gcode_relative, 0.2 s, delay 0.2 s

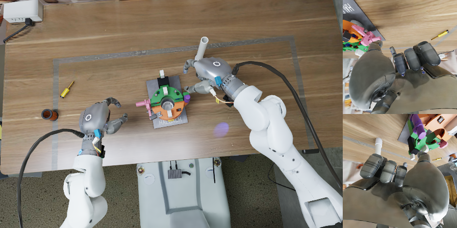R 566 -50 189, 3 40 -92, -100 8 0, 44, tips -59 -133 237, -57 -187 236, -27 -142 136, -6 -143 132, 16 -145 128. L 497 187 139, 20 -39 -90, 87 49 -2, 29, tips -49 150 226, -47 186 227, -21 153 128, -1 156 123, 20 157 118. Camera 347 29 888, 16 -2 -99, -11 -99 0

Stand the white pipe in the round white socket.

T1 G91 G1 X21.4 Y-12.0 Z6.5 A-2.0 B0.6 C-1.8 S47.6
T2 G91 G1 X9.6 Y21.7 Z-7.0 A1.8 B1.0 C2.2 S31.4
